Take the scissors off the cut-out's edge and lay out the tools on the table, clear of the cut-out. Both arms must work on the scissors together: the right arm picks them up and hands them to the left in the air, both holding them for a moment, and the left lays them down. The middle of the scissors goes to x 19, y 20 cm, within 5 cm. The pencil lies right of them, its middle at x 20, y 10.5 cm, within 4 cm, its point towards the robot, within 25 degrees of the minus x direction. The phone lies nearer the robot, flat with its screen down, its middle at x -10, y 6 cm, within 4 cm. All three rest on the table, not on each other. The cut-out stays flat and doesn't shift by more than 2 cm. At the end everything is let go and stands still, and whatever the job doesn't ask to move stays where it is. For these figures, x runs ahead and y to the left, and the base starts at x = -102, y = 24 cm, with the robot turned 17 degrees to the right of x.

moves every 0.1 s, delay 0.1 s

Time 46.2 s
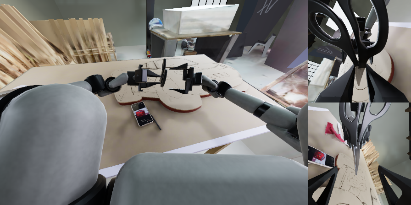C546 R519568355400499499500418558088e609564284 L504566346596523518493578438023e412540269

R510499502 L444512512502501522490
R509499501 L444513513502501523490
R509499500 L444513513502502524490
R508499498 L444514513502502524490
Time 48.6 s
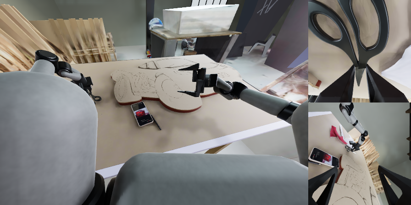C546 R527565347400501500499418557088e617555276 L396610373489597520413500450023e425551292

L494495501
L499497502
L499498501
L500498502
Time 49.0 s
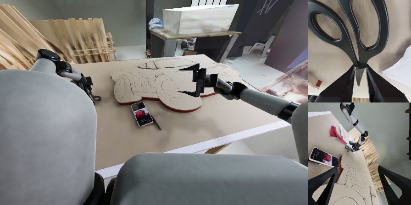C546 R527565346400500500500418557088e617555276 L395609373488597520414499449023e425550292

L499498501
L500498501
hold
L500502500
L500505500499500499490
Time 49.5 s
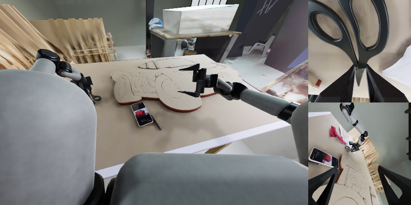C546 R527564346400500500500418557088e617555276 L395609373488597520414500449023e425549293

L501506500e503493504
L503505500
L503503502
L501504501
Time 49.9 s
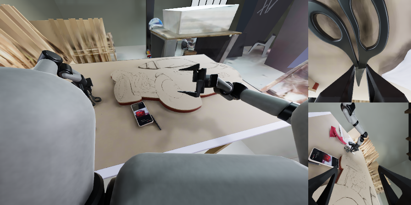C546 R527564346400500500500418557088e617555276 L394611373489597519414500449023e426548294

L501503501
L500503500e499492499
L502503500e499491499
L500503498
